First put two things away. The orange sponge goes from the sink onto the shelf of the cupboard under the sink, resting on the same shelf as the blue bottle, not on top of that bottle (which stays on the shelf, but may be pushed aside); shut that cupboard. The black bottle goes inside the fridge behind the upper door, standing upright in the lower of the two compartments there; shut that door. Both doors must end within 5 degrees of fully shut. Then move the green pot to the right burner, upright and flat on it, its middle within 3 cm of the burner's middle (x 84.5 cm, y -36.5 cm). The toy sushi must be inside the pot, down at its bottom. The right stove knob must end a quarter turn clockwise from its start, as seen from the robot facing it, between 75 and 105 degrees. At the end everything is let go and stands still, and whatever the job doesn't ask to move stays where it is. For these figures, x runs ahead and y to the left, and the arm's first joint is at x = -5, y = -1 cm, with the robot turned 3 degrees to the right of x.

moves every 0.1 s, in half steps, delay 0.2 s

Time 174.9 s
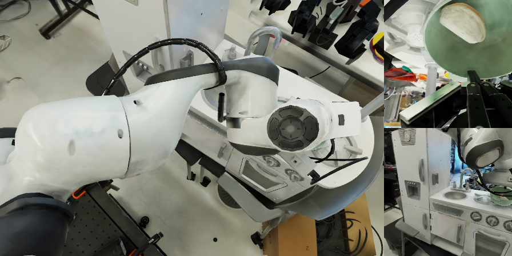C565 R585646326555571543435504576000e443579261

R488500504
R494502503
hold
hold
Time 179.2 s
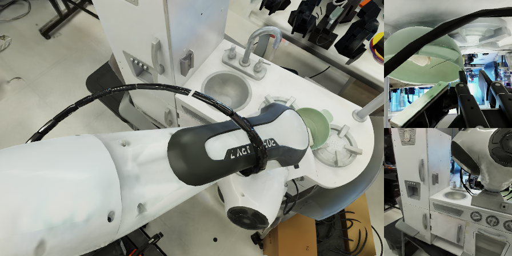C565 R562649327545547576415497552023e443559244

R533522515496506501500
R528516510494506501500
R523512507494506501500
R521510505494506501500
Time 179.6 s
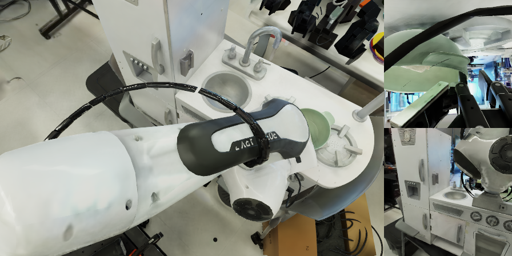C565 R565652330545547576415497552023e445564246

R519512505496506501500
R519512505496506503500
R515512504496506503478
R510510502496504501478
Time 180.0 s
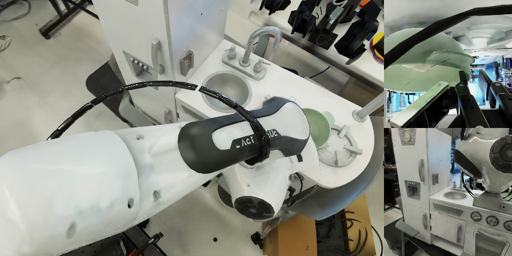C565 R566652330545547576415497553023e445565247

R506506501498502500480
R504502499500500500490
R498504500500500500494
R498504498500500500494
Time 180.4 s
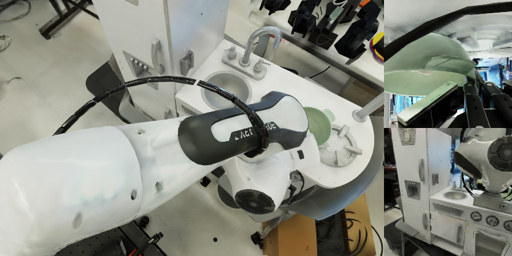C565 R568653331547548574416498555007e446567248

R498504498500500500495
R498504498
R498504498
R498504498
R498504498
R498504498
R498504498
R498504498
R498504498
R498496498
R498488498
R498478498
R498466498
R498460498
R496452499
R496452501
R496454501
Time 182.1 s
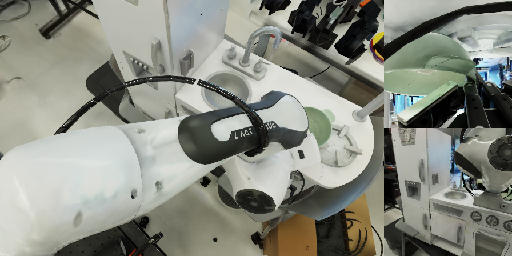C565 R568653331547549574416498555006e446567248

R496458499
R495462497
R495464497
R495468497
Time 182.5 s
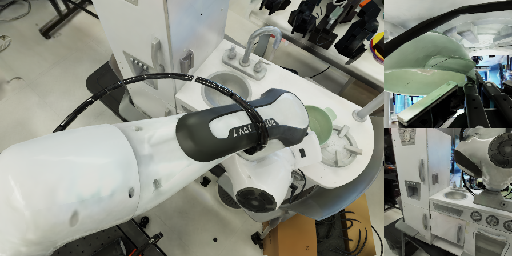C565 R568651331547548574416498555006e445566248

R493480497
R491492497
R493502497
R496506499
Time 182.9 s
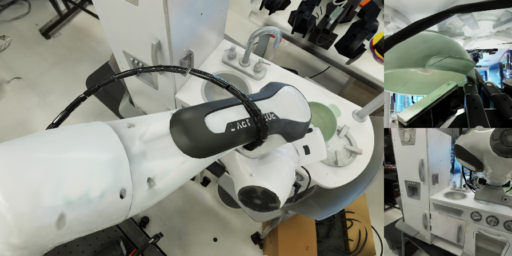C565 R568646331547548574416498555006e444564248

R500506500
hold
hold
hold
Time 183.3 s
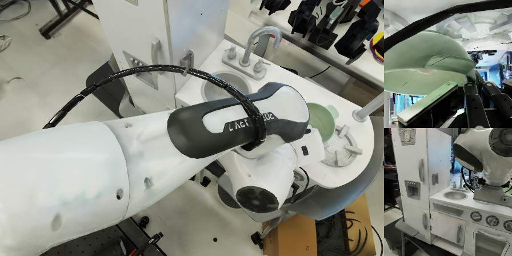C565 R567647330547549574416498555006e444563247

R504500501
R504500501
R504500501
R504500501
R504500501
R504500501
R516500502498504502495
R528500500495508505495
R548500499491516507495
R563504503487524508495
R576508505485528510495
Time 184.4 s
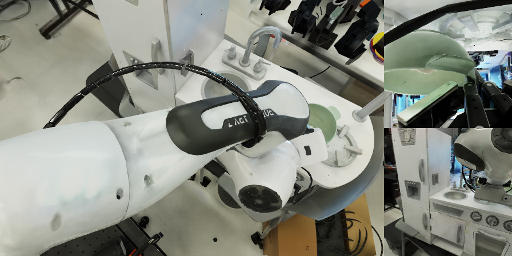C565 R569646330547551572417497556006e444564248

R584512507483530511495
R590516507483532511495
R594516506483534511495
R592520506485532510495
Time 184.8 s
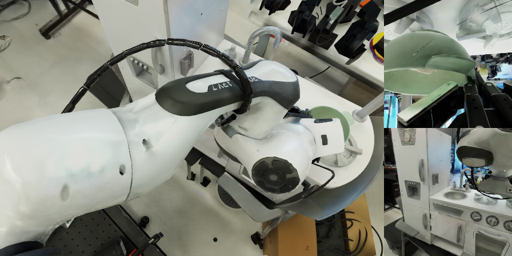C565 R578645328552560561425497566006e444570253

R588522507485530510495
R574532507489522510495
R565540504491516507495
R549546501495508505495
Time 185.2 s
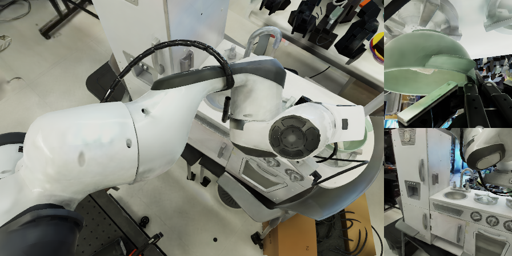C565 R590645327558567546438500578006e446582260

R536548499497504505495
R524542496
R519534493
R513524492
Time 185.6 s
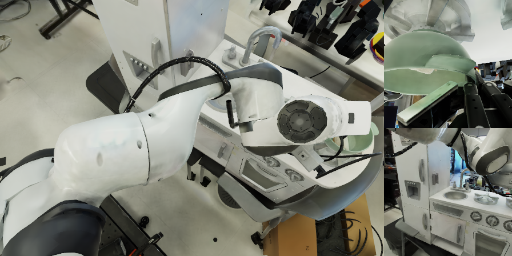C565 R595649328560570540443502582006e449594260

R511516492
R509512491
R508512489
R508514487
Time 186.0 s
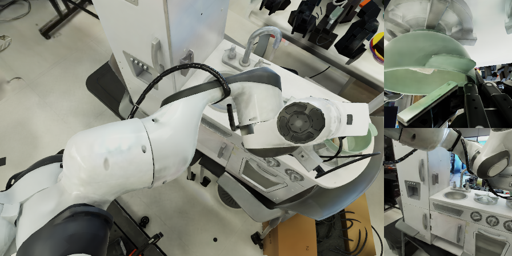C565 R596651329560569540443503582006e451598259

R508516487
R508514487
R505510491
R502508498
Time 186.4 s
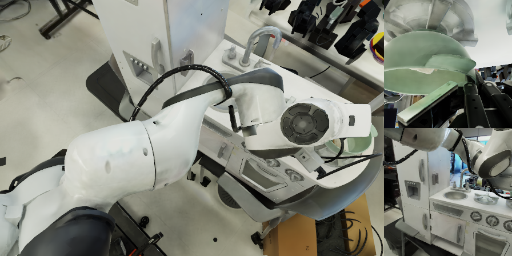C565 R597652328559570540443502582006e451599258

R498506502
R496508503
R496506501
R496506501
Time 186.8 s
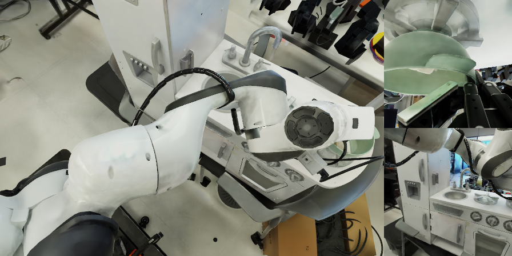C565 R598652327559570540442501582006e452600257

R496506501
R496506501
R496506501
R496506501
R496506501
R496506501500500502516
R496506501500500502516
R496506501500500502516
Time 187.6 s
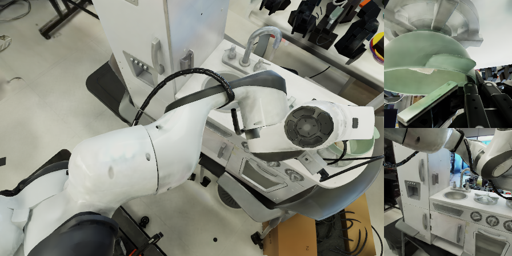C565 R598652327559570540442501582006e452601257

R502492500502500498507
R504482501
R504478501
R504478501
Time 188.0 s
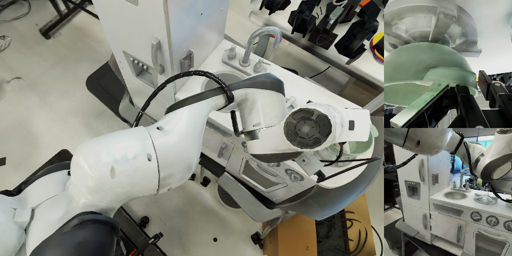C565 R597655327557572540442501582022e452601257

R504480501
R504486499
R502496498
hold
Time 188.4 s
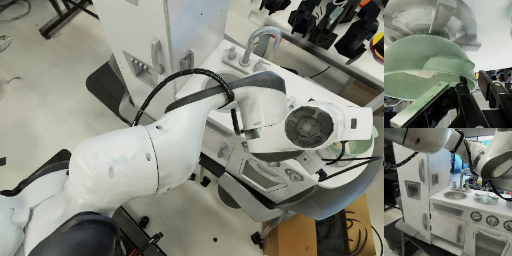C565 R597653327558571540442501582022e452601257

R499506496
R499504496
R495490495
R489476492
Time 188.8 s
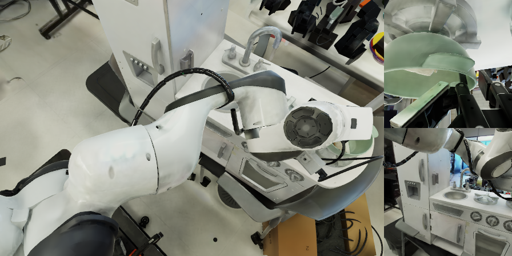C565 R597653327558571540443501582022e452600258

R481460479500508500500
R471448470498518502500
R459446454503536508500
R450448435506554511500
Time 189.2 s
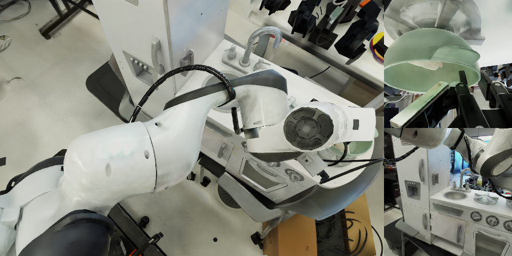C565 R597650325560570539444502583022e451596259

R438462423517572522506
R427476416529582528506
R415492420542586536500
R408502425555588540500
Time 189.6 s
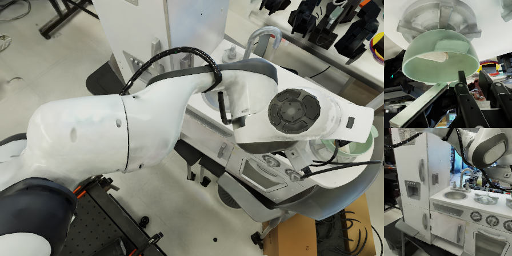C565 R591643319564572529465494593027e442583265

R401508432563588543500
R397508437569588544500
R397508445574586545500
R397508451576584545500
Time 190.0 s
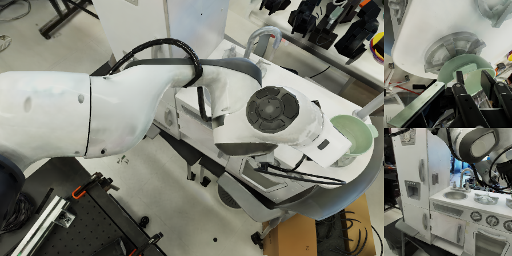C565 R580644310560577522510466594029e431572269

R403514458579578543500
R407520464583576538500
R419530472586574533500
R428538479587574529500
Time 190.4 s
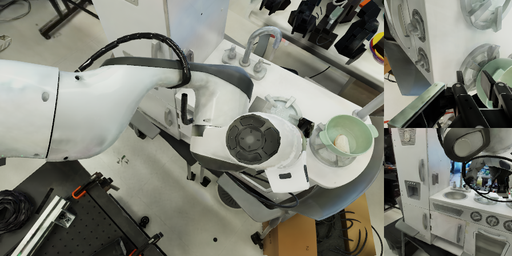C565 R566648304554580528553443563029e425562267

R459550480583576524500
R488558475576578519500
R527568462566572510500
R553578451559566503500
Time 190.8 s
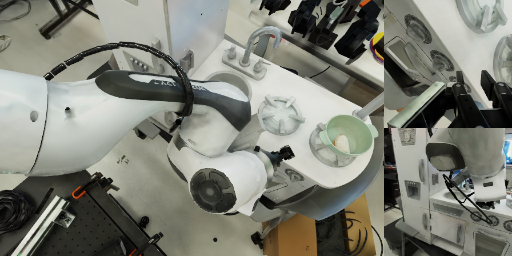C565 R554658301555573540576436511029e424556262

R571574435553544492500
R580568429554524480500
R576544426548502472500
R562524418544490469500
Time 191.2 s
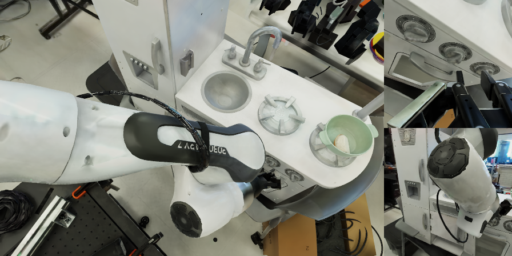C565 R555671294565563543576443469029e428560262

R548500440531490475500
R537482466520496483500
R529472492510498488500
R526470508507500491500
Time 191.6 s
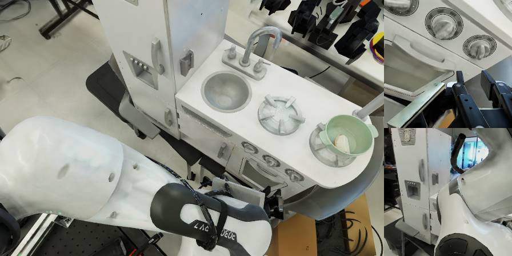C565 R560680283569547555571442460029e436566260

R524472509507500493500
R525472504507500493500
R524476498505502495500
R520484497
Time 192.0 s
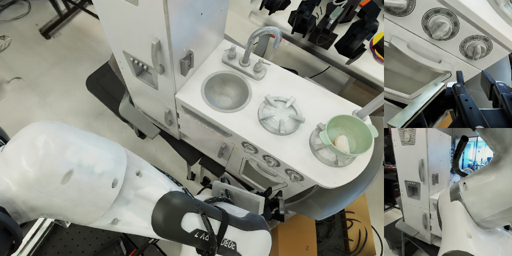C565 R560678283570544557570441459029e436566260

R512494498
R506500501
R502506502
R502506502
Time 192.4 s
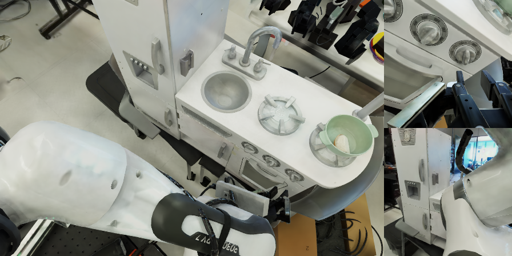C565 R563675283571541557568440458029e436566260

R500506500
R500506500
R500506500
R500506500
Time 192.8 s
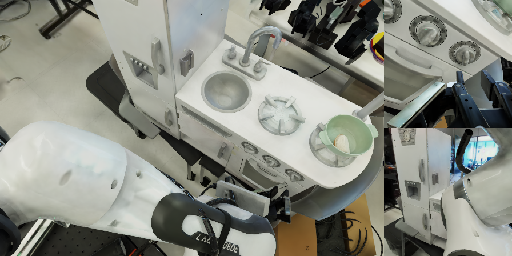C565 R563675283571541557568441457029e436566260

hold
hold
hold
hold
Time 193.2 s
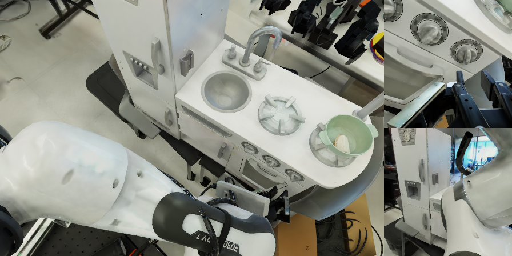C565 R563676283571542557569441458029e437566260

hold
R513506508
R525512518
R541524530
R552534535498498500500
R553540532
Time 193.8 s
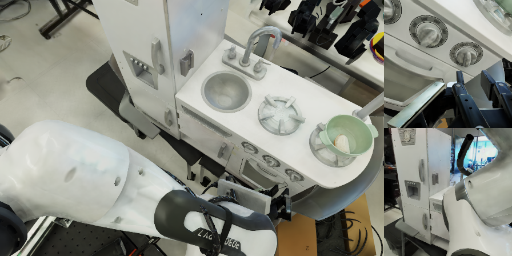C565 R565676285571541558569441458029e437568261

R555542526
R545534517e538542486
R538526510e533528481
R529514502
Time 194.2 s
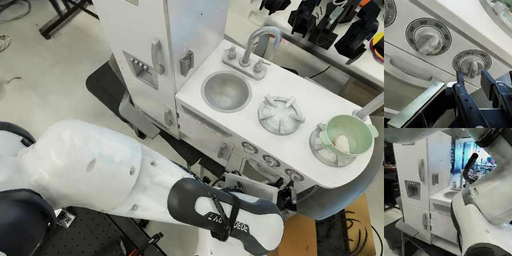C565 R570680291569541559569440460029e440575263

R520506497
R513504494
R509502493
R505502495498502500471
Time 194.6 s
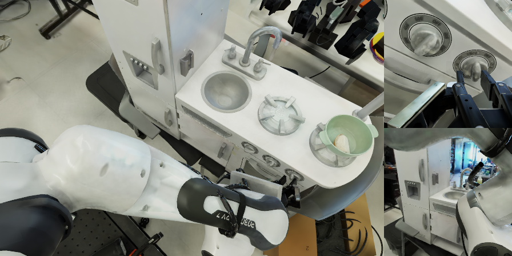C565 R573682292570541559569441459029e443578262

R503500495498500498471
R500500498498500498474
R496498501498498500484
R494500503498498500489
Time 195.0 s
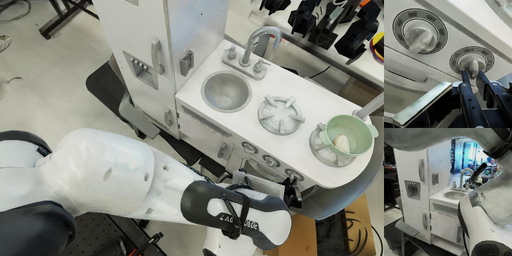C565 R575683291571541558569441458015e444579261

R494500503500498500489
R494500503500498500489
R494500503
R494500503
R494500503
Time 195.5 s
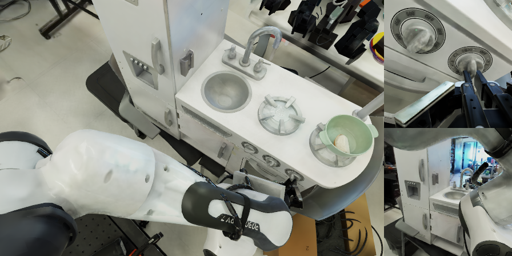C565 R575683291571541557568441458012e444578260

R494500503
R494500503
R494500503
R494500503
R494500503
R494500503512502510490
R494500503523502519490
R493500505541506532490
R493500505557510542490
R495500505569514552490
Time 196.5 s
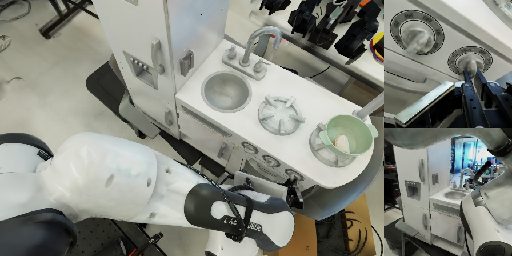C565 R575683291569542559571445455012e445578258

R494498503575516557490
R494496503576520561490
R496496503576524563490
R498496500575528566490e525496450
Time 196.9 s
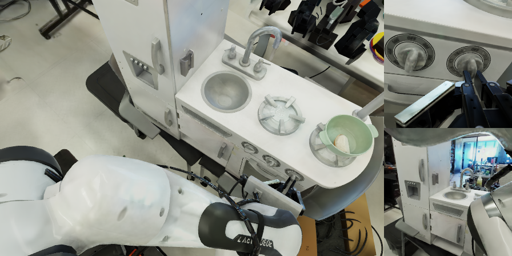C565 R574683292563539567577480439012e449577252

R500494498573530566490e523496452
R502494498569532568490
R501494496567532571490
R503496495561534572490
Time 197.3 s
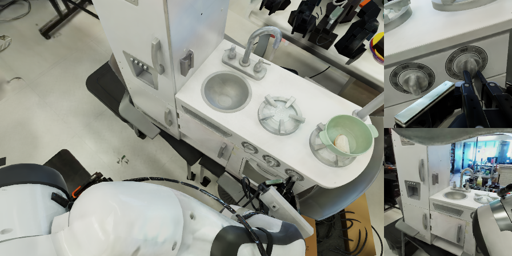C565 R574683292561534572567526431012e453576245

R505496493556534572490
R507498491546530564490
R509498491537528555490
R509500491526520539490
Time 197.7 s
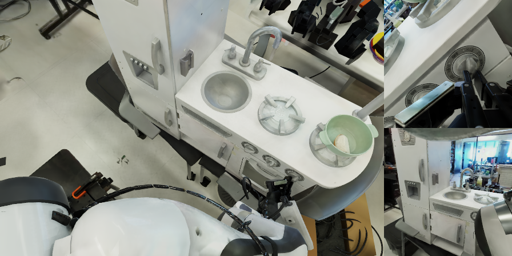C565 R573683293559534573542564436012e455575240

R511500490516516524490
R510502488508512515490
R510502488505510509490
R510502488505508509490
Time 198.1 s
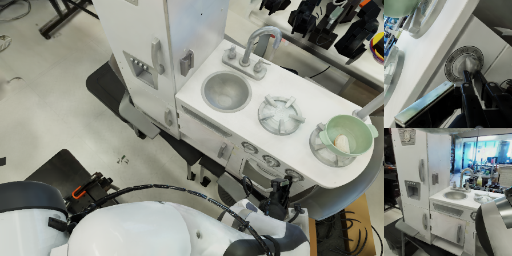C565 R573683293559535573526577441012e455574239

R510502488505508507490
R510502488503506506490
R510502488501506504490
R510502488
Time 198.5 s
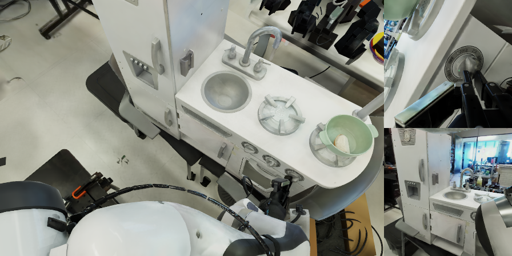C565 R572683293559536573523578443012e455574239

R510502488
R510502488
R510502488
R510502488
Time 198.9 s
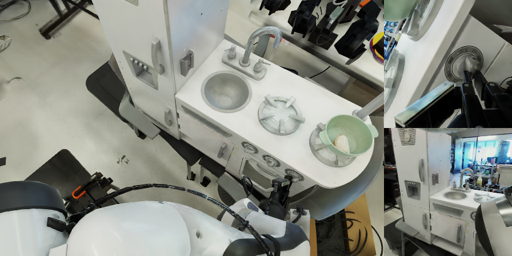C565 R572683293559536572522579443012e455574239

R510502488500504500518
R510502488500504500518
R510502488500504500519
R511504490500504500510
R509506491
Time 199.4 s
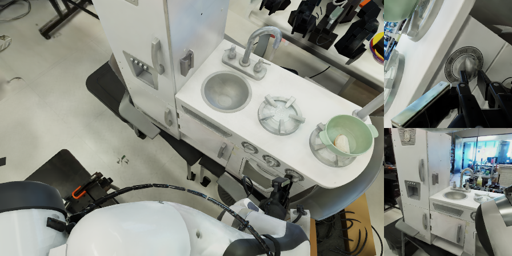C565 R573682293559536572522579443024e455574239

R507506491
R505506493
R504506497
R502508502
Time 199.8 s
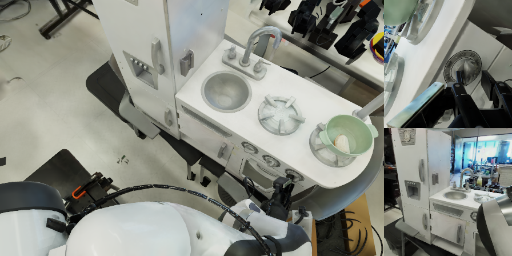C565 R574682292560536572521579442030e455574239

R500508502
R501508504
R501504504
R501502504
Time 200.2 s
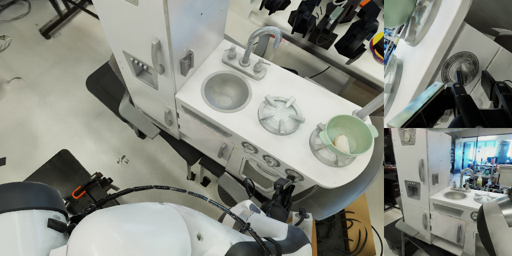C565 R574682291560536571521579442030e455574239

hold
R486492498
R473484494
R441476499
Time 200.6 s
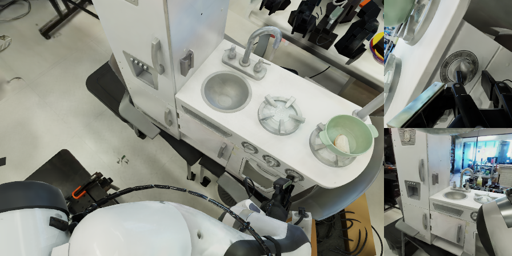C565 R574683292560536571521579442030e455575239

R411466503
R383456516
R364450527
R367450528
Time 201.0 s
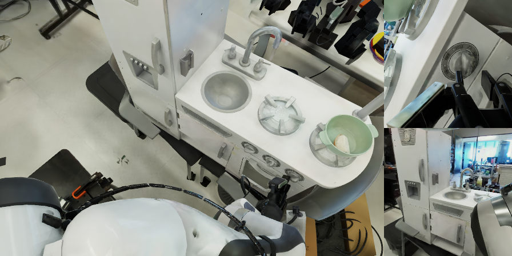C565 R570683292561537570520579442030e453572240

R376452525
R409460512
R438466501
R459472496
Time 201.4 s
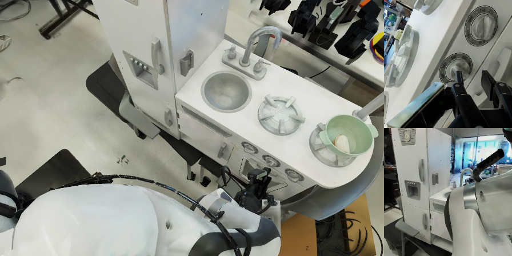C565 R555680297561538570519578441030e447563241

R471478494
R475484494
R483492494
R489498496
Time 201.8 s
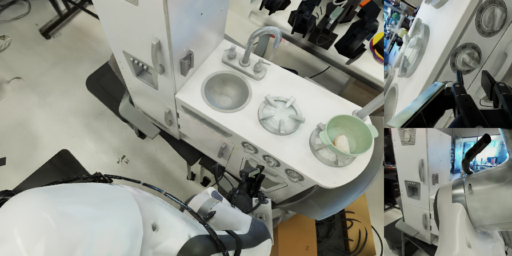C565 R551676298560536571521579442030e444558240

R496502499
R500506500
R502506502
R504504501
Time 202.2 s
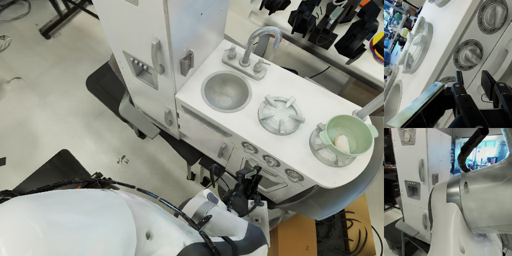C565 R548675297560536571521579442030e443556239

R504504501
R504504501
R504504501
R504504501
R504504501
R504504501
R504504501
R504504501
R504504501
R504504501
R504504501
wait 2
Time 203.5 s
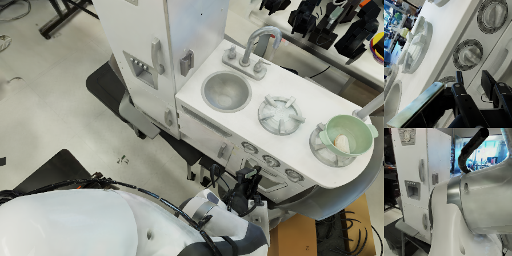C565 R549675297560536571521579442030e443557239

hold
hold
hold
hold
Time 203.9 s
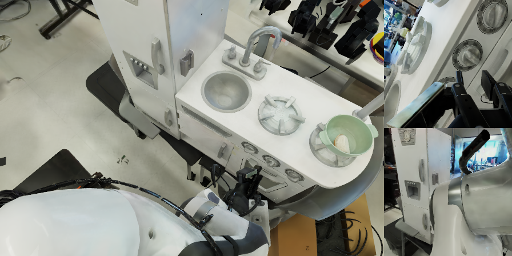C565 R549676297560536571522579442030e444557239

done
